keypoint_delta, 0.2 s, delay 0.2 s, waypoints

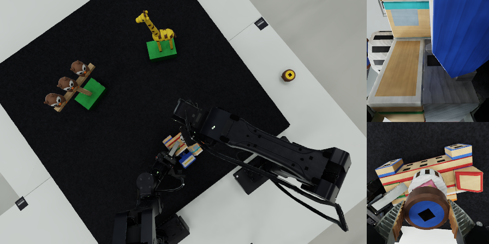R 30 679 -5, -23 96 -15, 88 27 40, 51. L -33 768 -50, 52 24 82, -20 97 -16, 62. Camera 833, 0 100 6, 100 0 0

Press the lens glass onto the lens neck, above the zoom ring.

R500506497518506510482494494 L500500501504479502496521496
